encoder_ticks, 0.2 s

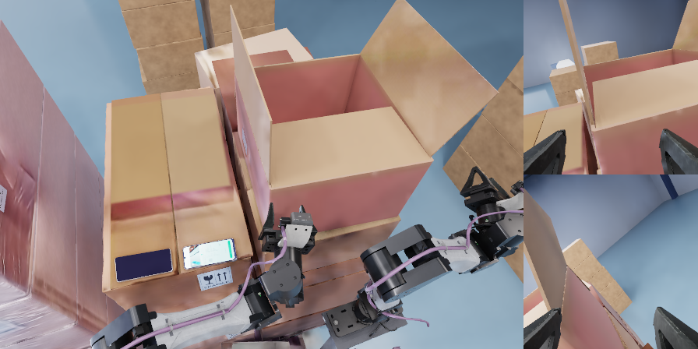R joints -90 74 37 43 -62 41, 150 -641 324, 88 -46 5, -35 -74 -58, 62. L joints -83 105 73 41 -63 17, 207 -143 350, 94 -33 7, -32 -93 -16, 62. Camera -132 30 1024, 54 -19 -82, -32 -95 0
1023,2891,2471,2539,1343,2513,62,1104,3244,2873,2519,1328,2242,62

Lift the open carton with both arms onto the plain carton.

1022,2892,2466,2527,1370,2511,63,1103,3256,2859,2460,1330,2239,63
